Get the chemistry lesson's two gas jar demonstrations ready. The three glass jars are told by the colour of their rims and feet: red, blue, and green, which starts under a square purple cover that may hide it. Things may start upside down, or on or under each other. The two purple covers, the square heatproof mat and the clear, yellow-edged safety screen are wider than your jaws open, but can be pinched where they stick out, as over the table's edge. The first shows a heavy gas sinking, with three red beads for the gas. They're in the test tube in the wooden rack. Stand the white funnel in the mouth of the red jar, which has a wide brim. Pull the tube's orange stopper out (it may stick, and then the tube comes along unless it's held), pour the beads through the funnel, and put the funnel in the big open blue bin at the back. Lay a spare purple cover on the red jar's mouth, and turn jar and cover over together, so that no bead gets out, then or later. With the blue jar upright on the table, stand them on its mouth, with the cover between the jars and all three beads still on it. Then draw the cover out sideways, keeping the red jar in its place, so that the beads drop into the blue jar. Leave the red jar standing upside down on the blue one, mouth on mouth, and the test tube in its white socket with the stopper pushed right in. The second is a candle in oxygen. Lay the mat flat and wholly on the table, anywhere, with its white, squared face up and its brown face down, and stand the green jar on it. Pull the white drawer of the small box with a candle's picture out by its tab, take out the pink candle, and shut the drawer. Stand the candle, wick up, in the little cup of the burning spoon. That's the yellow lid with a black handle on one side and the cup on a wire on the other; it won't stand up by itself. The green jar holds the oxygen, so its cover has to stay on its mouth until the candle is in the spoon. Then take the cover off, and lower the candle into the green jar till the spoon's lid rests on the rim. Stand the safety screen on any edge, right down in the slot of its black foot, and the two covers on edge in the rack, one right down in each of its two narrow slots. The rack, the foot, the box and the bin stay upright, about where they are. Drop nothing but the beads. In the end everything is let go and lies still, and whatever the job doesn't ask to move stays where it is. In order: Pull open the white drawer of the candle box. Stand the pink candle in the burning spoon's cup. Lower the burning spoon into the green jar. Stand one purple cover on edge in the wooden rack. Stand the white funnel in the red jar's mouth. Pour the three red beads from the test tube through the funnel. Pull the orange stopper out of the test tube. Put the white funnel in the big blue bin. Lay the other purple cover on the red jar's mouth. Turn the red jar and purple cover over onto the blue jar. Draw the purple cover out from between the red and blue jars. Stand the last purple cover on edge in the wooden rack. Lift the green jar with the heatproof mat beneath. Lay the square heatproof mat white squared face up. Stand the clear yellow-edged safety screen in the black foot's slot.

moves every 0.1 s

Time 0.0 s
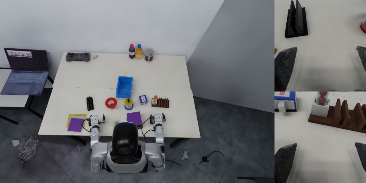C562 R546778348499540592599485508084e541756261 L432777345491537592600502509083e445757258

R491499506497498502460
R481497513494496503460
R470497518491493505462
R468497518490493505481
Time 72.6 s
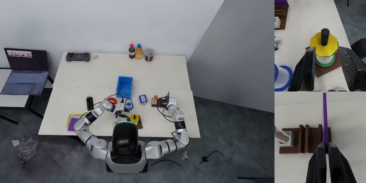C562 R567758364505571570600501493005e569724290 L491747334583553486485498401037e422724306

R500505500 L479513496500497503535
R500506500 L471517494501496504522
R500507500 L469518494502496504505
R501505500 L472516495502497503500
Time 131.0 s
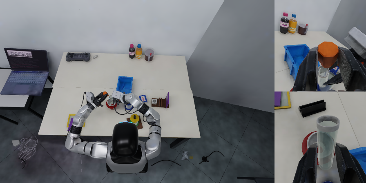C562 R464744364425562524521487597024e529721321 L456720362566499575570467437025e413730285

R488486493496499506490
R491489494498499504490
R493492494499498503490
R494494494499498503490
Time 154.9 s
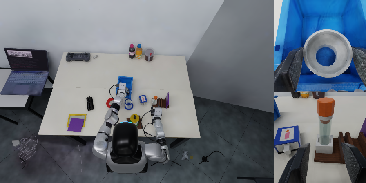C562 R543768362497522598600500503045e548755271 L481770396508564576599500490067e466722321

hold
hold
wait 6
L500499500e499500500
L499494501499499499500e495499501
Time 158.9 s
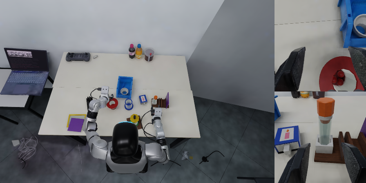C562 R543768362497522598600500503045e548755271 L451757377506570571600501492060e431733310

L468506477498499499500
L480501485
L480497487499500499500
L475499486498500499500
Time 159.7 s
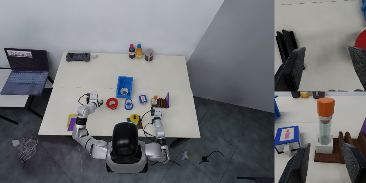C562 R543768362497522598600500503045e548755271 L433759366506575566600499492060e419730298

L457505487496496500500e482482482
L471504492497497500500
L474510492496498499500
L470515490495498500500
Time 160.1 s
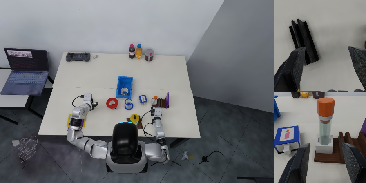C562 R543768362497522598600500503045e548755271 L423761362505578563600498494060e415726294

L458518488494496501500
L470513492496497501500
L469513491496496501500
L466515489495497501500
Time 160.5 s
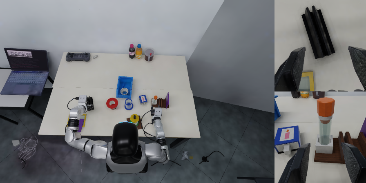C562 R543768362497522598600500503045e548755271 L414766359505581558600497496060e414724292

L458518486494496502500
L468514489495496502500
L471512490496497502500
L472510491496497502500
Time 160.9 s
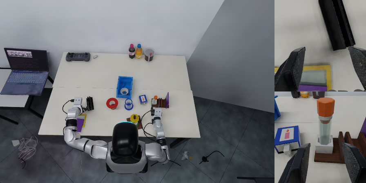C562 R543768362497522598600500503045e548755271 L405771356503584554600498498060e413722292

L470511490496497502500
L473509490496497502500
L478508491497498502500
L481507492497498502500
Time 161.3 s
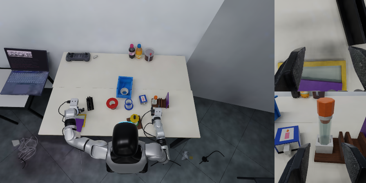C562 R543768362497522598600500503045e548755271 L398773354501586551600499500060e414722294

L484507493498498501500
L486507494498498501500
L487506493498498501500
L487506494497498501500
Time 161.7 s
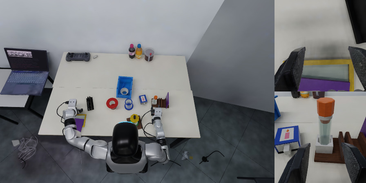C562 R543768362497522598600500503045e548755271 L395774353501587550600498501060e414722295

L487505494497498501500
L488505493497498501500
L490505493498498502500
L494504495
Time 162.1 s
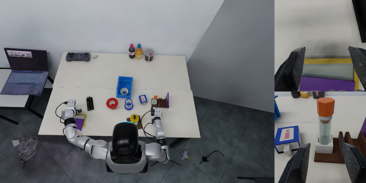C562 R543768362497522598600500503045e548755271 L393775353500587549600499502060e415722296

L495503496
L496502496
L496501496
L497501497
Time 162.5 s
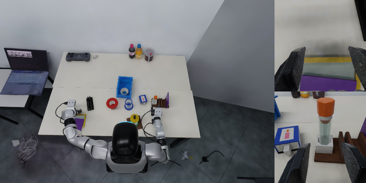C562 R543768362497522598600500503045e548755271 L393776352500588548600499502060e415722296

L497500498
L498499499
hold
hold
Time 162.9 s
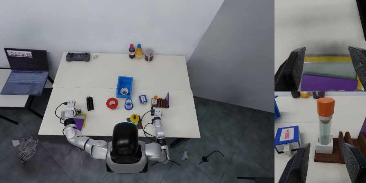C562 R543768362497522598600500503045e548755271 L392776352499588548600500502060e415722296

hold
L499507500
L499512500
L499515501
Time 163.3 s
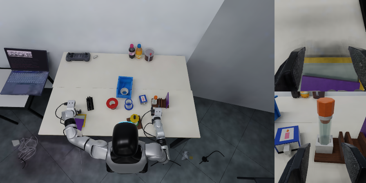C562 R543768362497522598600500503045e548755271 L392778352499587549600500503060e415723296

L499513500
L500512500
L500510500
L501509500
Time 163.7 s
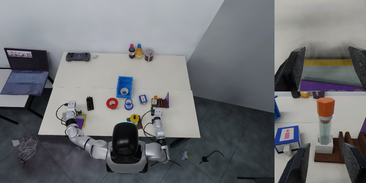C562 R543768362497522598600500503045e548755271 L391781352499587549600500503060e416725297

L501509500
L501510500
L501509500
L501506500
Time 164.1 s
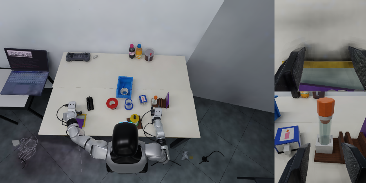C562 R543768362497522598600500503045e548755271 L391783352499587549600500504060e417726298

L501503500
L502502500
L502503500
L503503500
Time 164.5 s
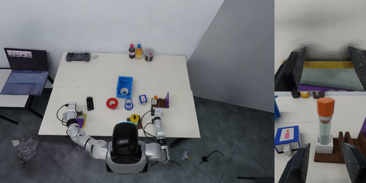C562 R543768362497522598600500503045e548755271 L391784352499587549600500503060e418726299

L501502500
L502502500
L501502499
L501501499
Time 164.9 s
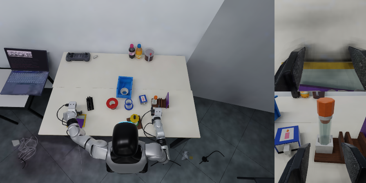C562 R543768362497522598600500503045e548755271 L391784353499587549600500503060e418726299

L501501499
hold
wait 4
L500503499
L500506499
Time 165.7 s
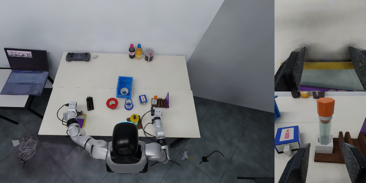C562 R543768362497522598600500503045e548755271 L392784353499587549600500502060e418726299

L499505499
L500505499
L501505498
L501505498
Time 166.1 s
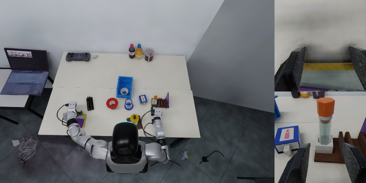C562 R543768362497522598600500503045e548755271 L392784353500587550600499502060e418727299

L500504498
L500505498
L500505498
L501505498
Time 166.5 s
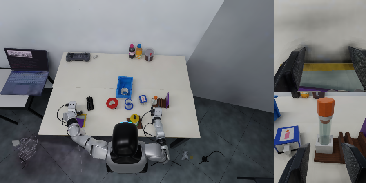C562 R543768362497522598600500503045e548755271 L392784353500587550600499502060e418727299

L501505498
L500504498
L500505498
L500505497
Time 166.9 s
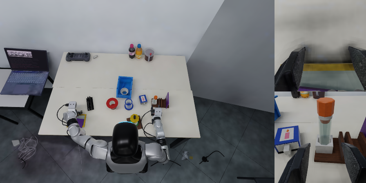C562 R543768362497522598600500503045e548755271 L392784353500587550600499502060e418727299

L501505498
L501502496
L501500494
L501500489499501500500
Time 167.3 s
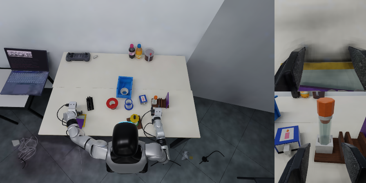C562 R543768362497522598600500503045e548755271 L392784352499587549600500501060e417726297

L502501485
L502500482499502500500
L503500480
L502501485
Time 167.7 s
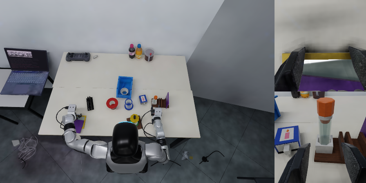C562 R543768362497522598600500503045e548755271 L392783346500587549600501498060e413726290

L502502486500501499500
L501503485
L501502484499501499500
L500503487
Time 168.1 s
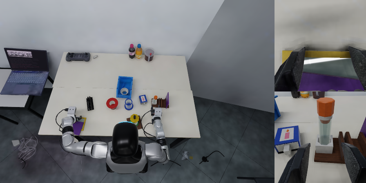C562 R543768362497522598600500503045e548755271 L393783343502586550600501496060e411724285

L500503488
L499503488498500499500
L499503487
L498504486
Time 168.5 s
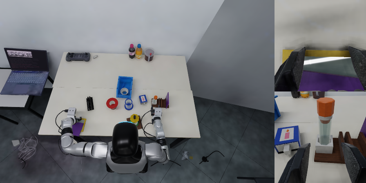C562 R543768362497522598600500503045e548755271 L393783341502586551600501494060e411724283

L498504485498500500500
L498504488
L498504491
L498505492497498499500
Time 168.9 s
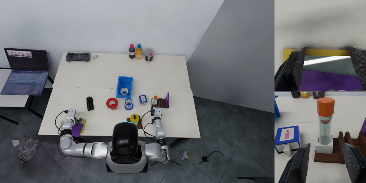C562 R543768362497522598600500503045e548755271 L393783339503586551600500493060e410723281

L498505492497498499500
L498505492497498499500
L497505492497498500500
L498505493497498500500
L498505493497498500500
L498505493497498500500
L498505493497498500500
L498505493497498500500
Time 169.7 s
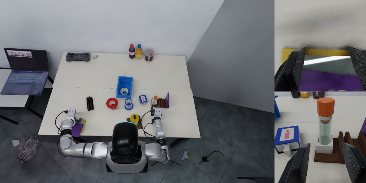C562 R543768362497522598600500503045e548755271 L393783339503586551600500493060e410723281

L498505493497499500500
L498505493497499499500
L498505493497499499500
L498493496497499500500
L498482498497499500500
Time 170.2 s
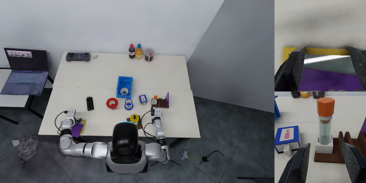C562 R543768362497522598600500503045e548755271 L393782337503588548600500494060e410722282

L500479505492501501500
L503479516491503501500
L499486515490503502500
L495499502488501503500
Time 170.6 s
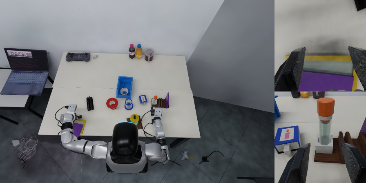C562 R543768362497522598600500503045e548755271 L395777342505592538600498491060e411719288

L495501501490501503500
L494498502495501503500
L495498501
L495497502
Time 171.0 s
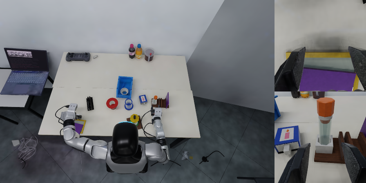C562 R543768362497522598600500503045e548755271 L394778341504595530600499490060e413720293

L497495505
L498494506503500501500
L499494507503501501500
L499494506503501500500
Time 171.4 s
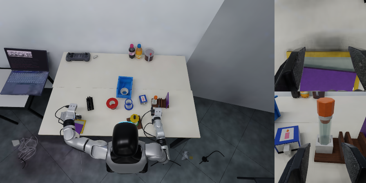C562 R543768362497522598600500503045e548755271 L394778341504595530599499490060e413720293

L499495505
L498497502
L498498501
hold
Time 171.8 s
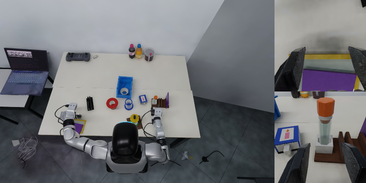C562 R543768362497522598600500503045e548755271 L394777342504595532599500489060e413720293

hold
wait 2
L500511499
L500520499500499501500
L500519499
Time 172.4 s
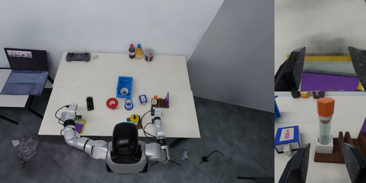C562 R543768362497522598600500503045e548755271 L394780342503595532599500490060e413721293

L501516500
L500514500
L500512494
L499508489
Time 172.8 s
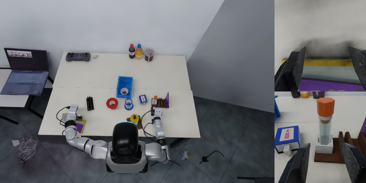C562 R543768362497522598600500503045e548755271 L393784341503595532600501490060e414724293

L500503489
L502504491
L503504490
L502504489
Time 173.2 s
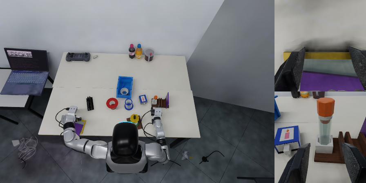C562 R543768362497522598600500503045e548755271 L393784339502594533599501490060e412723290

L502504489
L501504488
L501505489
L501505492
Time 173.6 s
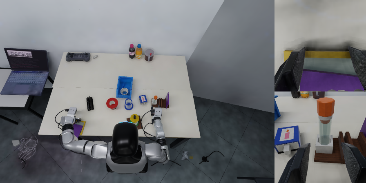C562 R543768362497522598600500503045e548755271 L392783337502594534599501489060e412722288

L502505493
L502505493
L502505494
L502505494
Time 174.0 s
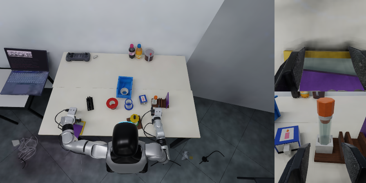C562 R543768362497522598600500503045e548755271 L392783337502594534599501489060e411722287

L501505494
L501505495
L501504496
L501503497
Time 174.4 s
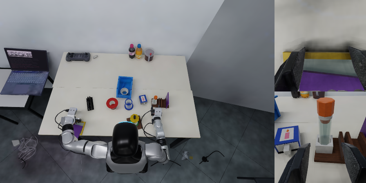C562 R543768362497522598600500503045e548755271 L393784336502594534599501490060e411722287

L501503497
L501503497
L501503497
L501503497
L501503497
L500503497
L501503497
L500503497
L501502498
L500503497
L501491499500500500500
L502479501
L503474499506504503468
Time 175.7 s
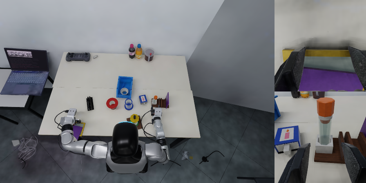C562 R543768362497522598600500503045e548755271 L392782332502596529600501491054e411720285

L504473502515509506468
L505473503521512509480
L512469515527514509500
L515468519529514510500
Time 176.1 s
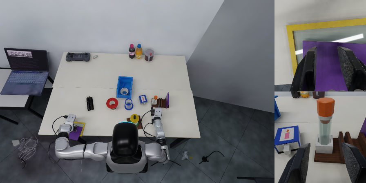C562 R543768362497522598600500503045e548755271 L391780322494593537597514481028e409710273

L516467521529514511500
L518467524530513513500
L516465526530513516500
L513473511524511520500
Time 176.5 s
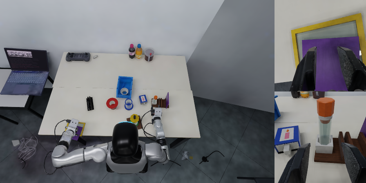C562 R543768362497522598600500503045e548755271 L394776320486580558591533476028e410705263

L512481498519510521500
L513485492517509521500
L512487490516508520500
L514491486514508520500
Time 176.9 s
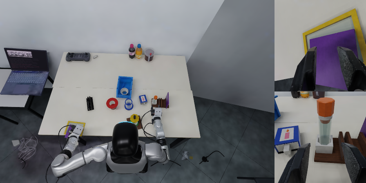C562 R543768362497522598600500503045e548755271 L396773315472564572577559477028e412707253

L513493483513507519500
L514495481512507519500
L514495479512507519500
L515497478512506519500
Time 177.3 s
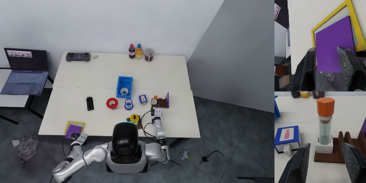C562 R543768362497522598600500503045e548755271 L399772308463546581559579482028e415710247

L516497478512506519500
L514502478510505519500
L512506477508504520500
L511512479506502520500
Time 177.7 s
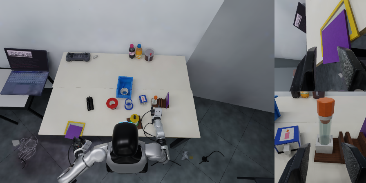C562 R543768362497522598600500503045e548755271 L401772301457526586537592491028e419718241

L511516480505501521500
L510520481504499521500
L510521483503499520500
L508516487501500513500
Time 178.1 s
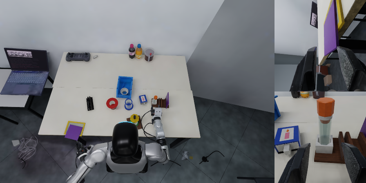C562 R543768362497522598600500503045e548755271 L403779296450508586513599498028e425730240

L506515492500500512500
L504514495501499511500
L504513496501499508500
L502507499500501504500
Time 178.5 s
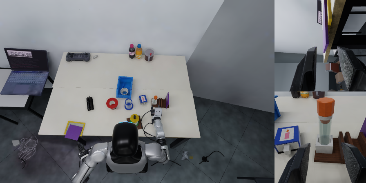C562 R543768362497522598600500503045e548755271 L403783295447501585500600499028e428737241

L500502504
L500501506
L499501507
L498501507
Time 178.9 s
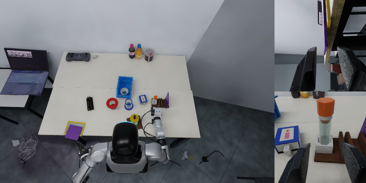C562 R543768362497522598600500503045e548755271 L402783297448500585498600499028e428738243

L497500507e502502500
L498500505e502502499
L501499504
L502500502
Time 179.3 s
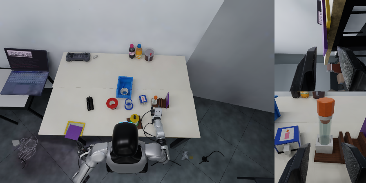C562 R543768362497522598600500503045e548755271 L401783298447501585499600498028e428739243

L503499501
L503499501
L503499501
L503499501
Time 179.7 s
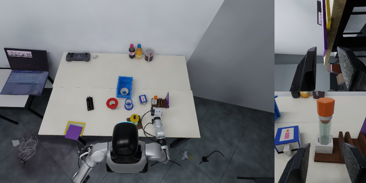C562 R543768362497522598600500503045e548755271 L401783298448500585499600499028e428739243

hold
hold
hold
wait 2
L495500502500499500500
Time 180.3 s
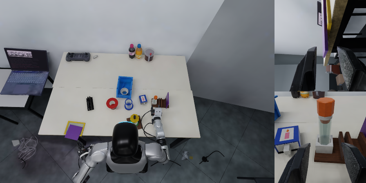C562 R543768362497522598600500503045e548755271 L401783298448500586500600499028e428739243

L491500504500498500500
L490500504
L490501504
L492501505
